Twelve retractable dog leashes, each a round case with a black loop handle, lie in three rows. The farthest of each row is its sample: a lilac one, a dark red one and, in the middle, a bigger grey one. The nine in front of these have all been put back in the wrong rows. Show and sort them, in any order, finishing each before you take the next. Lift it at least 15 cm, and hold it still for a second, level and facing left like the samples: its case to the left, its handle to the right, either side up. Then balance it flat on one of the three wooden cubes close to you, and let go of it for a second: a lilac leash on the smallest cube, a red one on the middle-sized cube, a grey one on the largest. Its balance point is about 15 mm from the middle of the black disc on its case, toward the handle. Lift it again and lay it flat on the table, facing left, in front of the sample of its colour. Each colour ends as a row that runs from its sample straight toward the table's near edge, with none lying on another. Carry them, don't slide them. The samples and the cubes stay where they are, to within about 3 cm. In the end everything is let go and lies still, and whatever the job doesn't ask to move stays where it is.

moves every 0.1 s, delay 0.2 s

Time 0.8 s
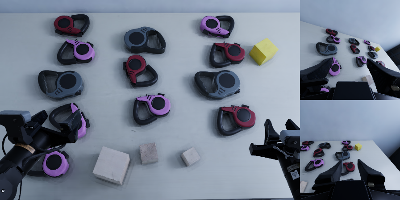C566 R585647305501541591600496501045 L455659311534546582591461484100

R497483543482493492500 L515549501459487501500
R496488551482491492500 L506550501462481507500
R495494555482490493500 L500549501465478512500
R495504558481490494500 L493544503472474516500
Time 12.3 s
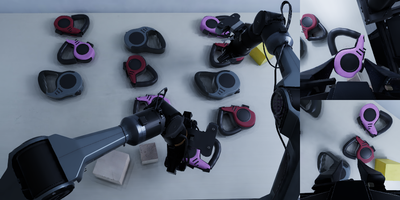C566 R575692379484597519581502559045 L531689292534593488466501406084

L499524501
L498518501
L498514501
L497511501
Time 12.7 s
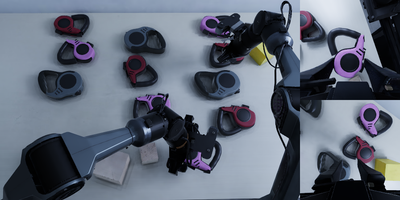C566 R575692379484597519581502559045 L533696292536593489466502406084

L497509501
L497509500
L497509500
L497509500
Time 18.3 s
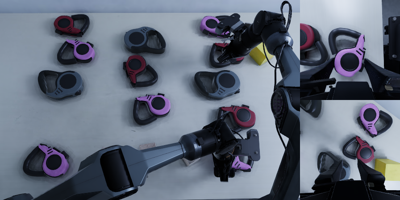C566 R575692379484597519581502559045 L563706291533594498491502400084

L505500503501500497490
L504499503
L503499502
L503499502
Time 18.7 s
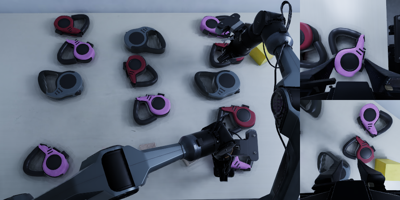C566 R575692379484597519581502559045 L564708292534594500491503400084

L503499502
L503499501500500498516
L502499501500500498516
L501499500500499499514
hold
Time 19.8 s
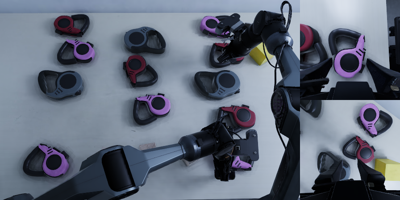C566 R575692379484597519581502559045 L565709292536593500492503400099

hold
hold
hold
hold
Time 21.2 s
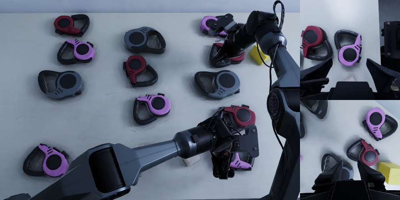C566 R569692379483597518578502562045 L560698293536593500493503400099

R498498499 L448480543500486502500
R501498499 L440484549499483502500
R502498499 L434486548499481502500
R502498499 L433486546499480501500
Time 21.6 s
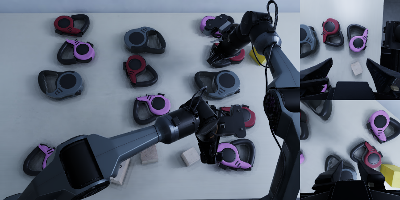C566 R566692378483597517578502563045 L547687302534594503504502400099

R502498499 L432487539500480500500
R502498499 L431488534500480500500
R502498499 L430491527500480500500
R501498499 L429492522500481501500
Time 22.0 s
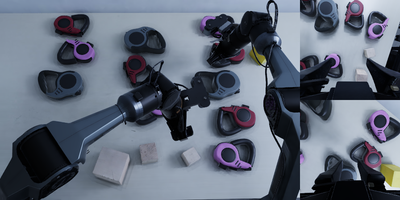C566 R566692378483597517578502563045 L524682316530595509526500404099

L429495516499481501500
L429496511499481500500
L432498505499481500500
L434499501500481500500
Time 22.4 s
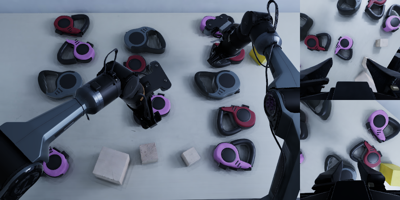C566 R566691378484597518578502563045 L501679322526596513547499412099

L446501498500484500500
L456502498500487500500
L473501499501492500500
L485501501501495500500
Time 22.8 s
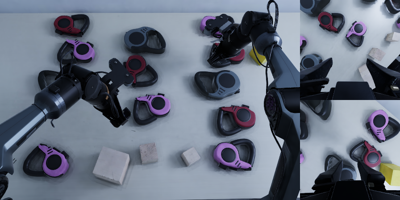C566 R566691378484597518578502563045 L480679322523596516564498423099

L494501503
L498501504
L499501504
L499501504
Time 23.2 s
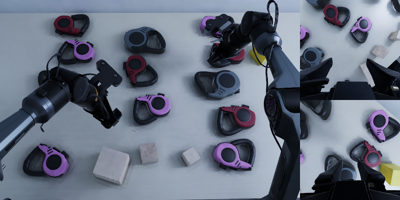C566 R566691378484597518578502563045 L475679321522596517568498427099

L499501504
L499500504
L499501503
L499501502
hold
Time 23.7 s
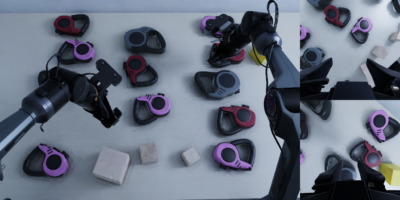C566 R566691378484597518578502563045 L475679322522596518568498427099

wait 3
R502500501
R503501502
R500511504501500501500
R497522507
R496534509
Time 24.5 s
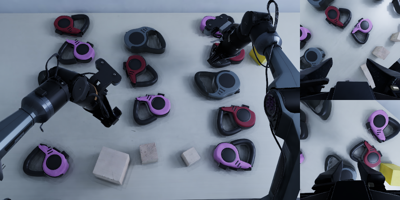C566 R566691378484597518578502563045 L475679322522596519569499427099

R494543510
R493541508
R493535507
R494523505
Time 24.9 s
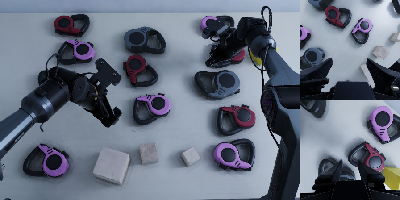C566 R566701381484597519578501562045 L475679322522596519569499427099

R496515504
R497508503
R498506503
R498506502
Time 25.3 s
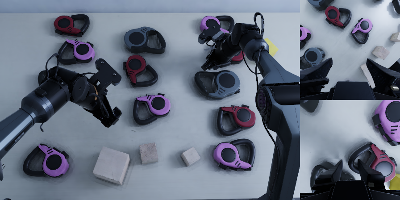C566 R565706381484597518578501562045 L475679322522596519569499427099

R498505502
R498506502500500501460
R498506502500500501460
R498505501500500501469
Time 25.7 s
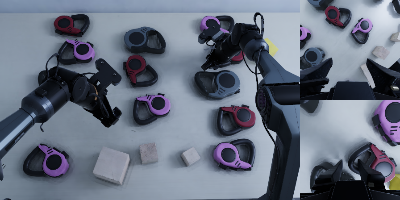C566 R565706382484597519578501562038 L475679322522596519569499427099

R498503500500500500480
R499503500500500500480
R499503500500500500480
R499503500
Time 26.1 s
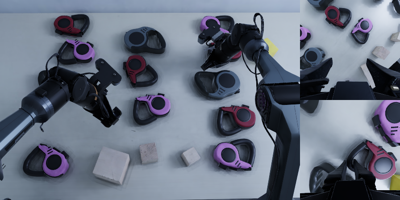C566 R564706382484597519578501562021 L475679322522596519569499427099

R499503500
R499503500
R499503500
R499502500
R499502499
R499502499
R499502499
R500498499
R501494498
R501477498500500500490
R501461498501500500490
R505446497502501500490
R511431500504503500490
R529430502505510500490
R546438499505515500490
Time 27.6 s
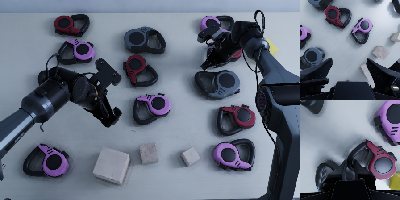C566 R563702380483597517578503563021 L475679322522596519569499427099

R570451493503523500490
R587460487501529499490
R593466478499532499490
R593468472499533499490
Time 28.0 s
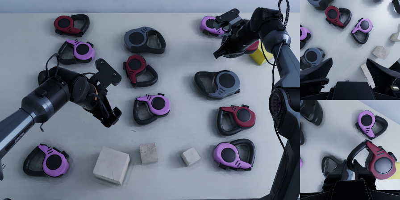C566 R576688380485596522587503550021 L475679322522596519569499427099

R589469466499533500490
R586469462500533500490
R581469456500533499490
R578470452500533499490
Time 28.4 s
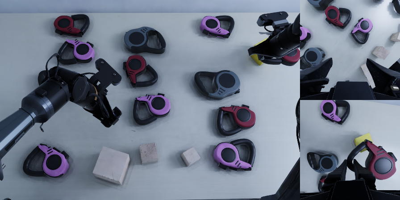C566 R607682370493597523599505511021 L475679322522596519569499427099

R574470448500533499490
R571471444500533499490
R566473439500533499490
R561474436500533499490
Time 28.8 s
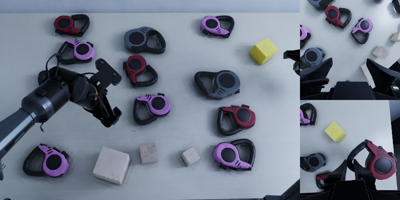C566 R628678356499597523598505480021 L475679322522596519569499427099

R555474433500533499490
R551475430500533499490
R546476427500533499490
R541477426499533499490
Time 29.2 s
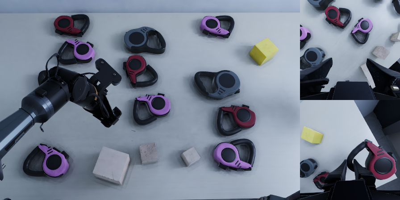C566 R648674334507598520582506443021 L475679322522596519569499427099

R535478424499533498490
R530478423499534498490
R524479422499534498490
R520480421499534498490
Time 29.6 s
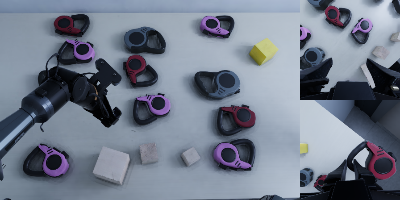C566 R658671314512598517560506420021 L475679322522596519569499427099

R514482421499533499490
R509483421499533499490
R503484422499533499490
R498484423499534498490
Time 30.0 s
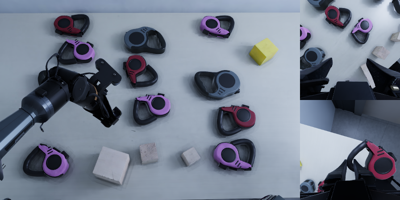C566 R663669290516598511528506404021 L475679322522596519569499427099

R492485424499534498490
R488486425499534498490
R484487428498533498490
R480488430498533498490
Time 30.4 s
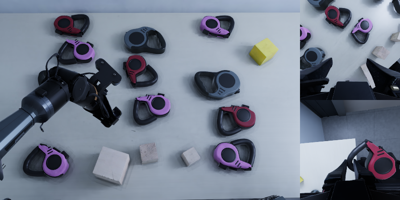C566 R662667267519598505492506401021 L475679322522596519569499427099

R475488433498534498490
R471489434498534499490
R467490438498534499490
R464491441498534499490
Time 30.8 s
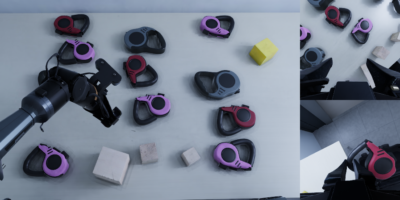C566 R656666247520598497457506410021 L475679322522596519569499427099

R460492445498533499490
R458493449497532499490
R462494458497528499490
R466494466497524499490
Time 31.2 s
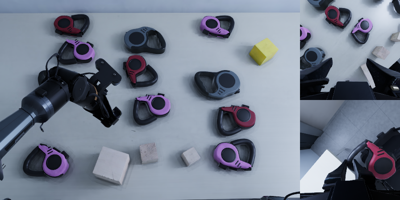C566 R645666231518598490428506431021 L475679322522596519569499427099

R475493477497516499490
R481493484497510499490
R486492490498506500490
R489492492498504500490
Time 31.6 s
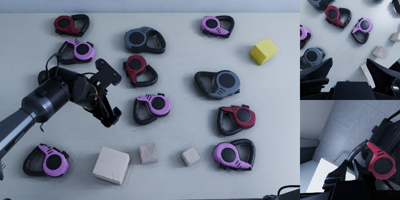C566 R636666223516598486414506449021 L475679322522596519569499427099

R490492493498503500490
R491492493498503500490
R491492494498503500490
R491492494498502500490
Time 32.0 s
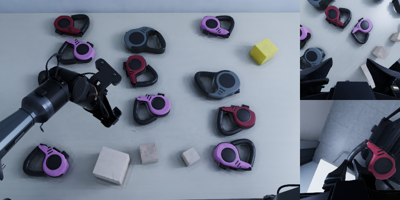C566 R635666222515598485413506451021 L475679322522596519569499427099

R493493495
R496495496
R498497498
R501498499
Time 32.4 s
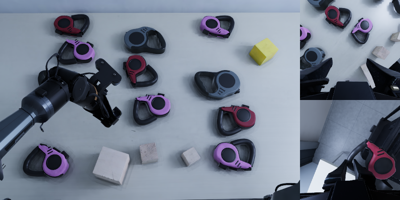C566 R633665221515598484412506452021 L475679322522596519569499427099

hold
hold
hold
hold
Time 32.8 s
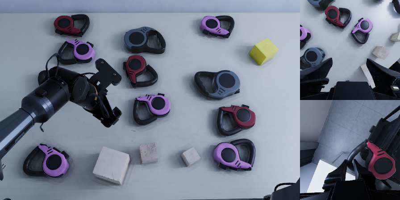C566 R633664221515597483412505452021 L475679322522596519569499427099

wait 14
R501501503500498500490
R503501507500495500490
R508502521500485501490
R513504534500475502490
R516506552500461504490
R516508564500452505490
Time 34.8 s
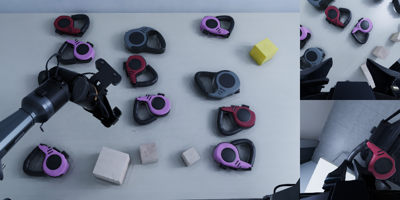C566 R635664224516597484417505445021 L475679322522596519569499427099

R511509574500446505490
R506509577500444505490
R498508578500444505490
R492508578500444504490
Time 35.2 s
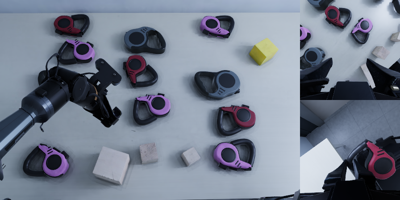C566 R641666246517598494463501407021 L475679322522596519569499427099

R484508577500444504490
R477508576500444504490
R469508573500444503490
R463507570500445503490
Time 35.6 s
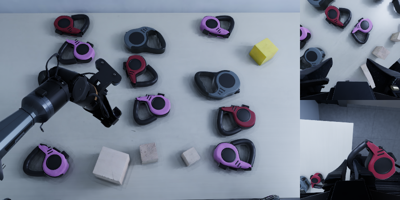C566 R641668268513599502518500402021 L475679322522596519569499427099

R455507565500444502490
R449507562500444502490
R442508556500444502490
R438508552501445503490
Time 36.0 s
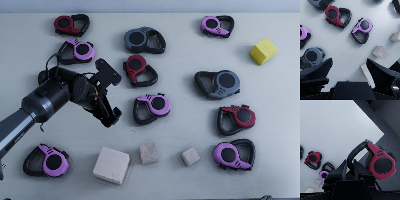C566 R630670292506600507573500432021 L475679322522596519569499427099

R433507545501445503490
R430507539501445502490
R426507531501444502490
R423507525502444503490
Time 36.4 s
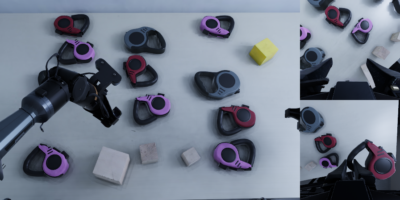C566 R610672310498600508599503489021 L475679322522596519569499427099

R421507517502445503490
R419506511502445503490
R418507501502445503490
R418507494501445504490
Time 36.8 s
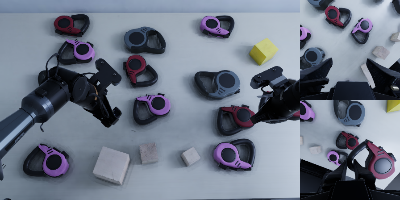C566 R585674319491600504586505551021 L475679322522596519569499427099

R419507485501445504490
R420507478501445505490
R423507469501445505490
R426507463500446505490
